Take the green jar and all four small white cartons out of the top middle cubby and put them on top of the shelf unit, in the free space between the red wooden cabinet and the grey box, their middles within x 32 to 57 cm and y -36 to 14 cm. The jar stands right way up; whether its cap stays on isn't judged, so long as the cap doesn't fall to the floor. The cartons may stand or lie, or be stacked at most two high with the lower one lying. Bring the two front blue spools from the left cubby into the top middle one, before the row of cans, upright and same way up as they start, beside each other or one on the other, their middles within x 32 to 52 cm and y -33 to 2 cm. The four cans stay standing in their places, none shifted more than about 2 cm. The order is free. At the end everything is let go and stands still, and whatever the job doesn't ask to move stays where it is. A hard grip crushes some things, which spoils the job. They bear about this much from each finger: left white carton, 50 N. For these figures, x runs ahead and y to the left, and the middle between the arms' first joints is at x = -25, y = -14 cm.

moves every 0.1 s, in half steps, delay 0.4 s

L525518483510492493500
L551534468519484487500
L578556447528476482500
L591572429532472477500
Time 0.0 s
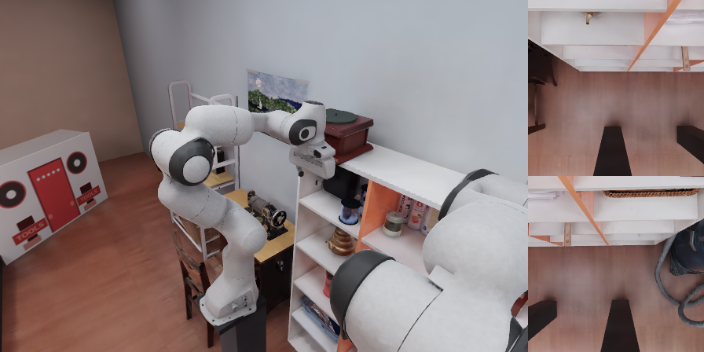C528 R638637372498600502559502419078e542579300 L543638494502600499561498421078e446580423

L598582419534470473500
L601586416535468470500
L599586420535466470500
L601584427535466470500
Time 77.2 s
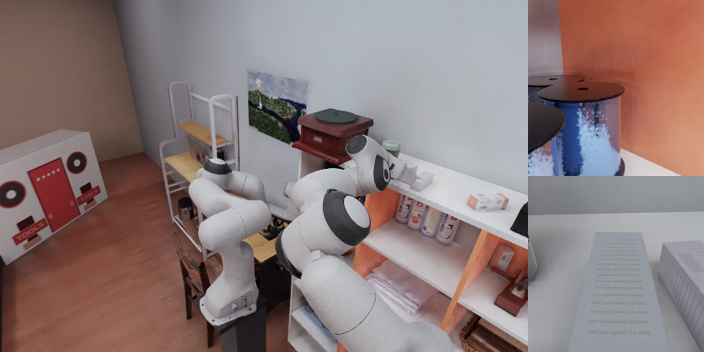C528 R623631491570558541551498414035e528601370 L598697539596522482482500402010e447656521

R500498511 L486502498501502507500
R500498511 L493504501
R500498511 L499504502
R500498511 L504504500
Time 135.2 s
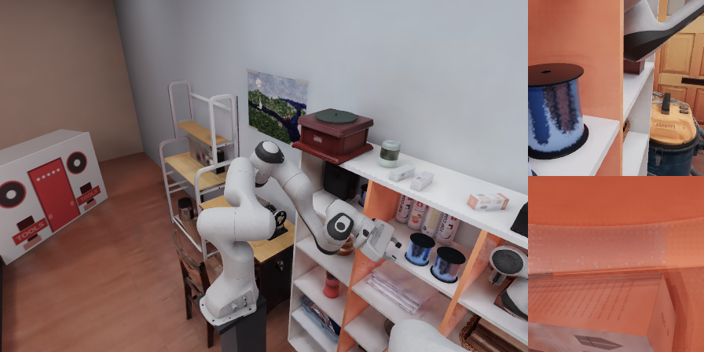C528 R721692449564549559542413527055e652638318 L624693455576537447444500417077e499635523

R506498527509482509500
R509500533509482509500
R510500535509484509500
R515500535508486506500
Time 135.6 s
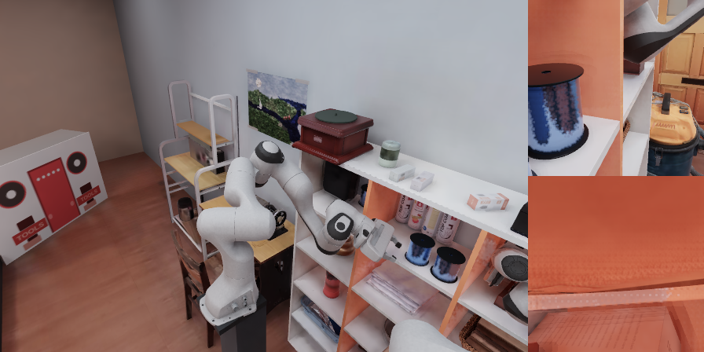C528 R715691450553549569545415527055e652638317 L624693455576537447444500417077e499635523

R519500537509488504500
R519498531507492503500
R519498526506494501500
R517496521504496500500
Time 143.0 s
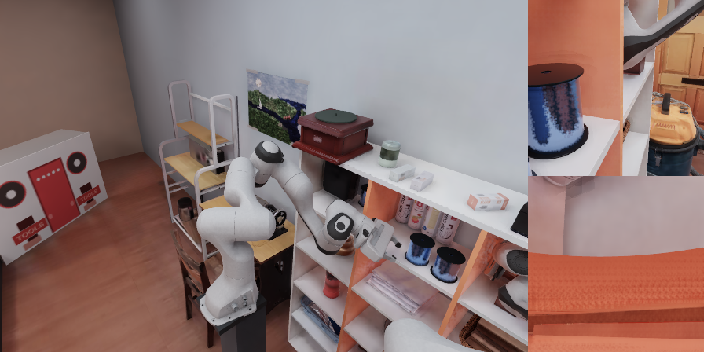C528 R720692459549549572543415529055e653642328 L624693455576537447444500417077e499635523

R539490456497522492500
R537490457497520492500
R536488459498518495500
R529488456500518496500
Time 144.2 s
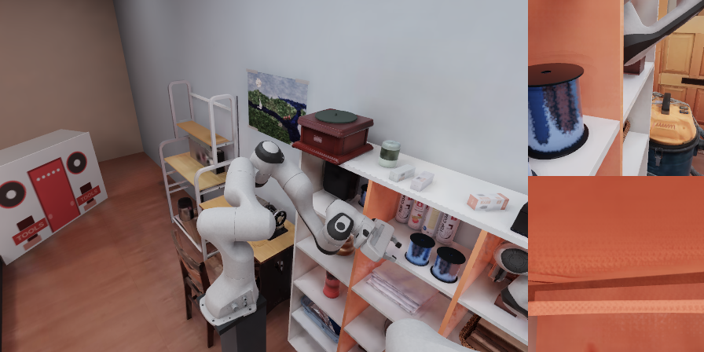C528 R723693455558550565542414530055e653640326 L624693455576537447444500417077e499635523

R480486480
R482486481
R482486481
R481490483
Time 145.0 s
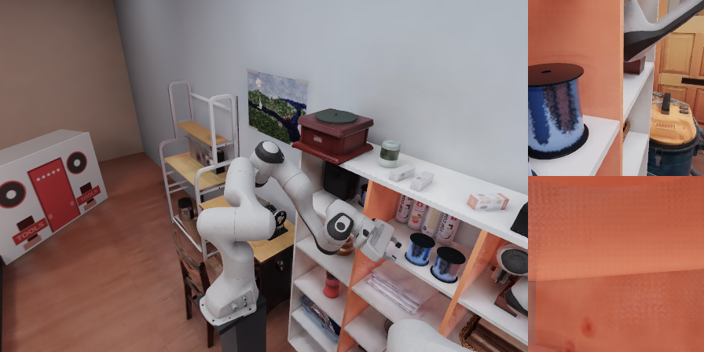C528 R724691451561549562541413528055e652639322 L624693455576537447444500417077e499635523

R496504509
R502502505
R505500504
R505500504
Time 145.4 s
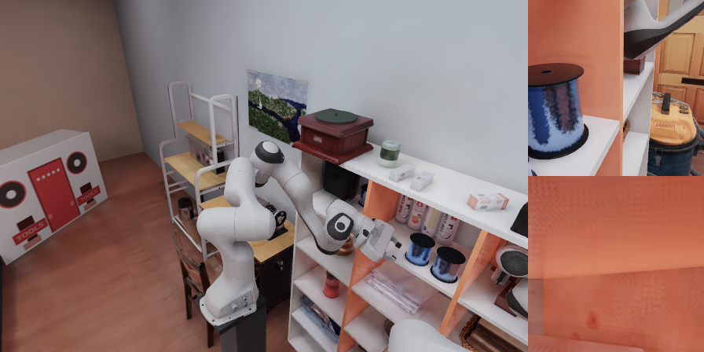C528 R722690450561549562541413527055e652637319 L624693455576537447444500417077e499635523

R505500504
R505500504
R505500504
R505500504
R505500504
R505500504
R503502503
R501502503
hold
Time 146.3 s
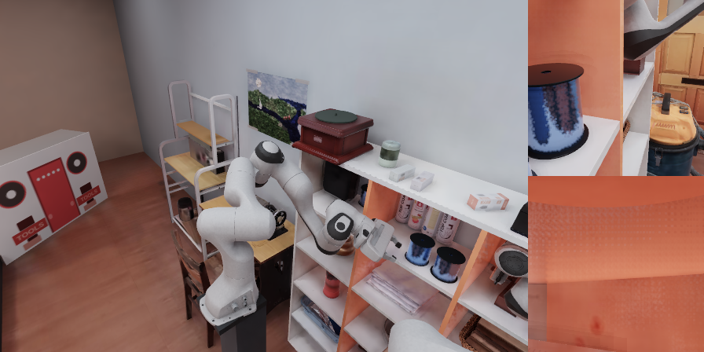C528 R721690450561549562541413528055e652637320 L624693455576537447444500417077e499635523

R500504500
R501504498
R489502486500502500500
R478500475499506497500
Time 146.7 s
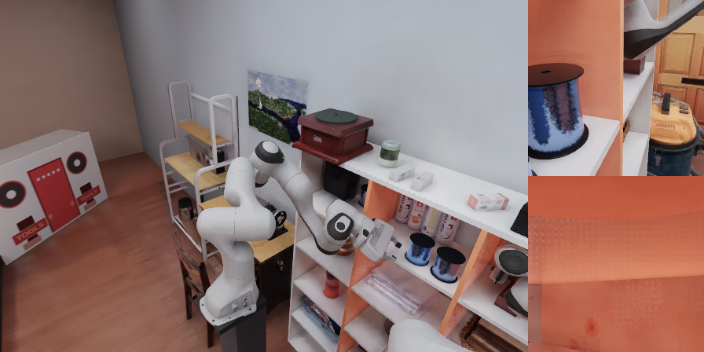C528 R722690451561548562541413527055e652637320 L624693455576537447444500417077e499635523

R478498477
R466494467499506497500
R463488461499506497500
R462486459497506497500
R466486463
R467486466
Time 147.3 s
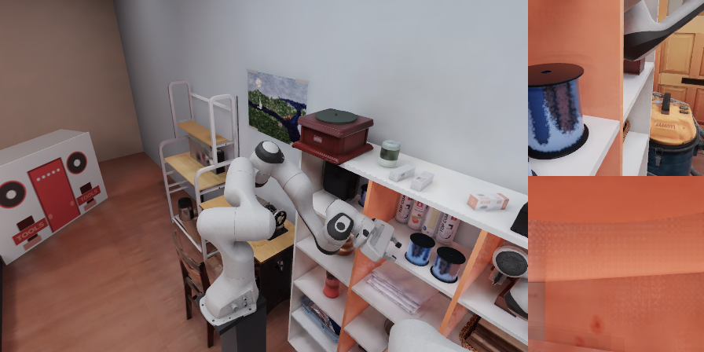C528 R721691450563548561541413526055e652637319 L624693455576537447444500417077e499635523

R470484469497504497500
R470484469498504495500
R468484468498504495500
R469486466498504495500
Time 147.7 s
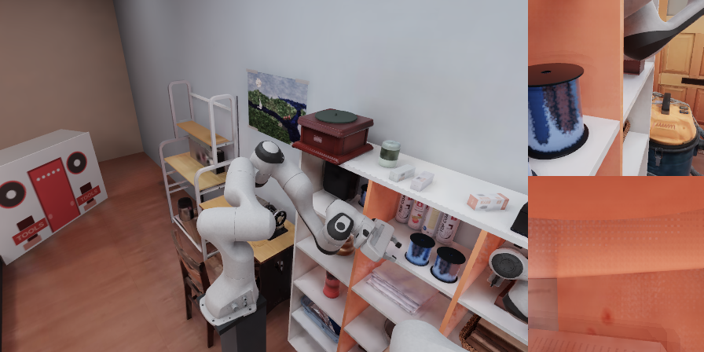C528 R719691447565547560541412525055e652636316 L624693455576537447444500417077e499635523

R471486467497504497500
R475486472
R479486478
R482486481
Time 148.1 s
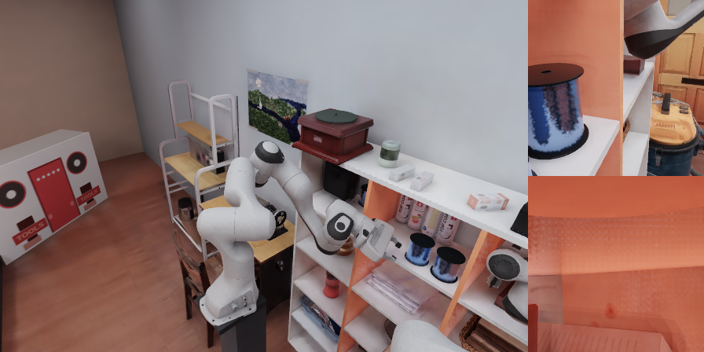C528 R717690445566546559540412525055e651635313 L624693455576537447444500417077e499635523

R483488484
R483490484
R488494488
R493496492
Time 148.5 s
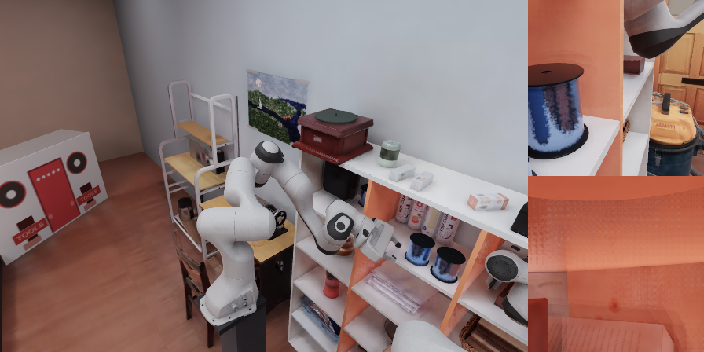C528 R715690443567546558540412525055e651634311 L624693455576537447444500417077e499635523

hold
hold
R502502505
R502502505
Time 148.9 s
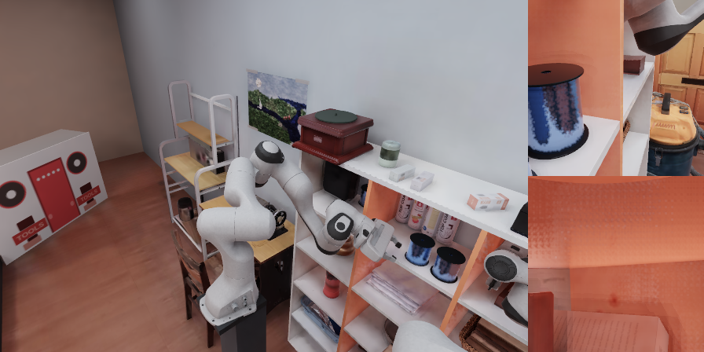C528 R713689441568546557539411525055e650632309 L624693455576537447444500417077e499635523

R502502505
R502502505
R502502505
R502502505
R502502505
R502502505
R502502505
R502502505
R503502503
R504502502
R504502502
R504502502
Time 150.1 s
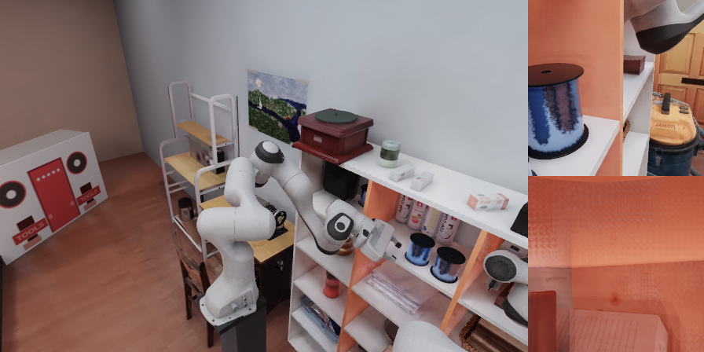C528 R713689441568546557539411525055e650631309 L624693455576537447444500417077e499635523

R504502502
hold
hold
hold
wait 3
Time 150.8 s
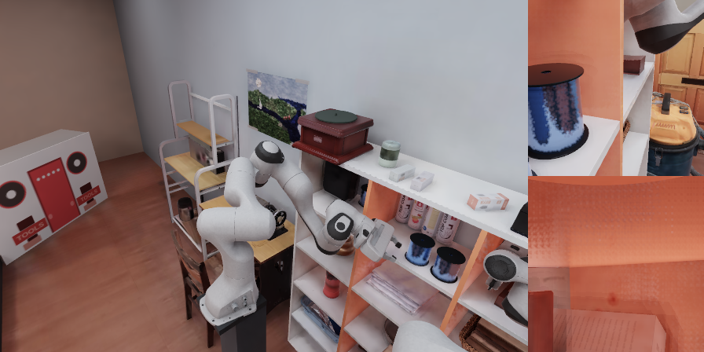C528 R713688441568546557539411525055e650631309 L624693455576537447444500417077e499635523

hold
hold
hold
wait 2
R505498504502498501495
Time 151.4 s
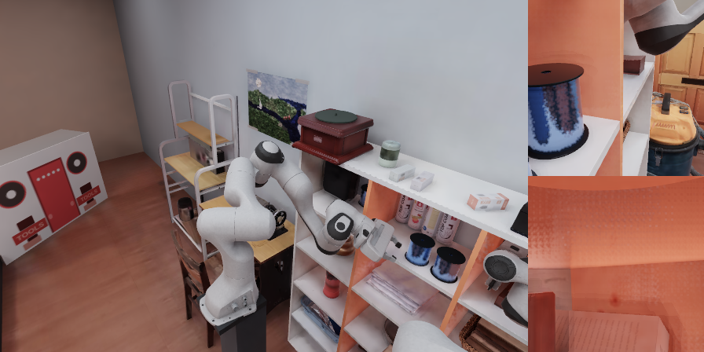C528 R713689441568546557539411525055e650632309 L624693455576537447444500417077e499635523

R510500507504498500495
R514500508506496501500
R515502511508496501500
R516504509509498504500
R517504510509498504500
R518502508509498504500
R518500508509498504500
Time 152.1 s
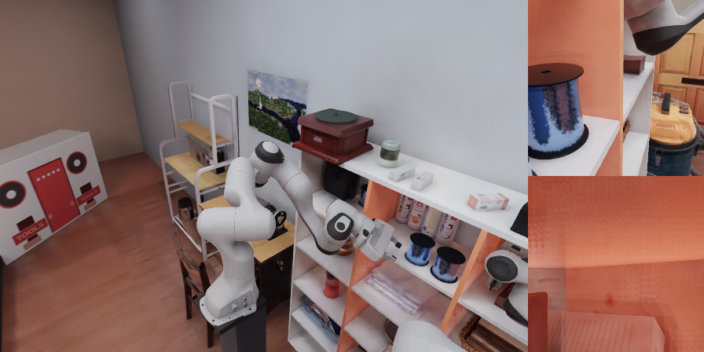C528 R715688442568545558539411524049e650633310 L624693455576537447444500417077e499635523

R518498508509498504500
R518496508510498502500
R520494509510498502500
R516494507508498501500
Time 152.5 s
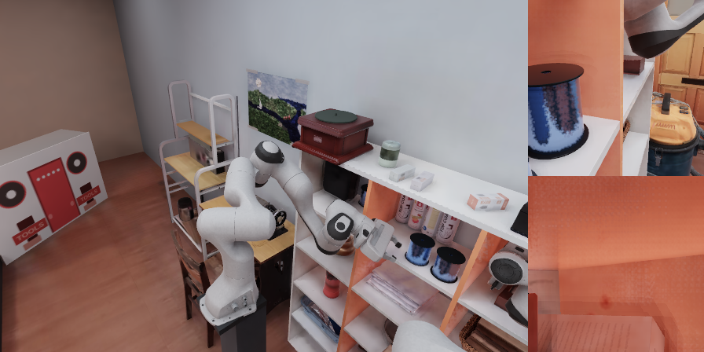C528 R717689443567544560540411521049e651636310 L624693455576537447444500417077e499635523

R516492507505498502500
R516490507
R513490506e503516503
R513492506e503514503
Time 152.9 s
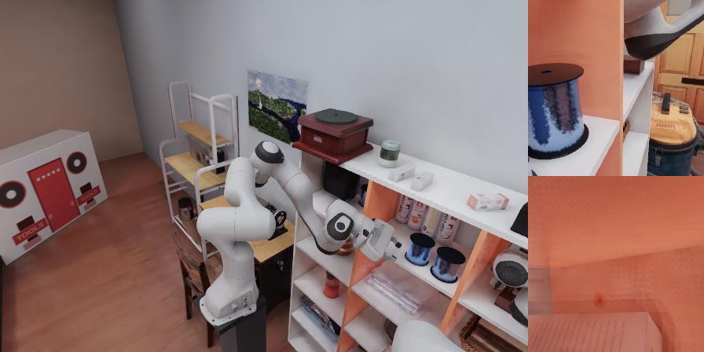C528 R720690444566542562540410519049e652639311 L624693455576537447444500417077e499635523

R512494508
R511492509
R510492511
R510490511
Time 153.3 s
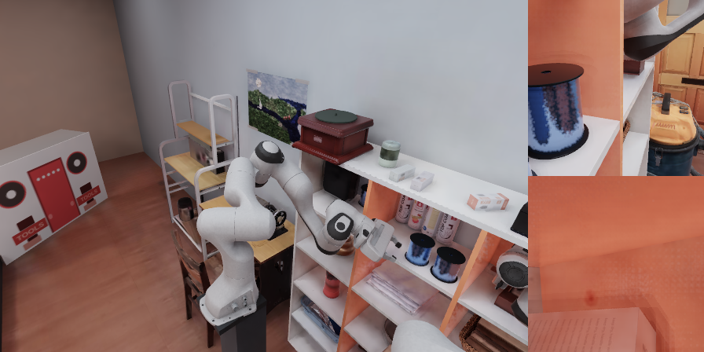C528 R722689444566542563540410517049e652640312 L624693455576537447444500417077e499635523

R510490511
R510490511
R509492509
R509492509
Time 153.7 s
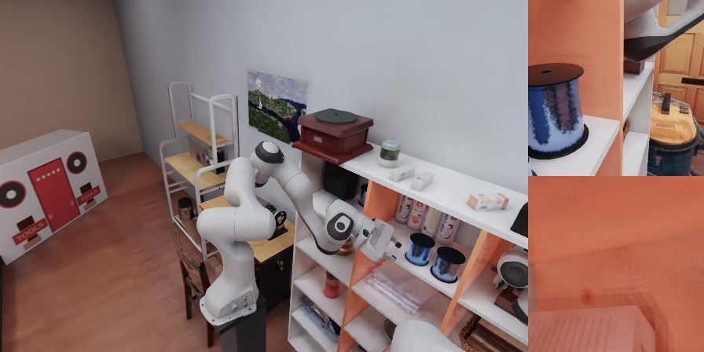C528 R723690445566541563540410517049e652642313 L624693455576537447444500417077e499635523

R509494509
R509494509
R509494509
R509496509
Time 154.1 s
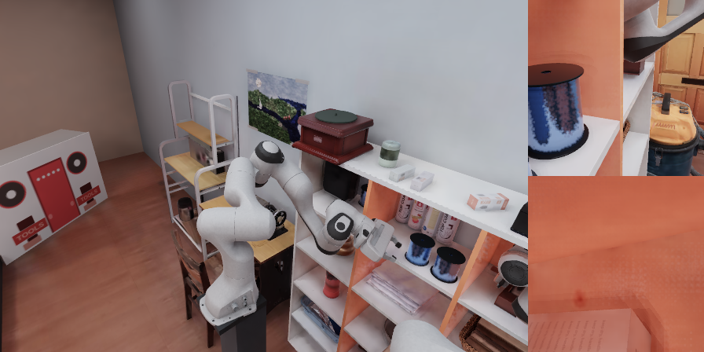C528 R725689446566541563540410517049e653642315 L624693455576537447444500417077e499635523

R507496508
R500500500500500500500
hold
hold
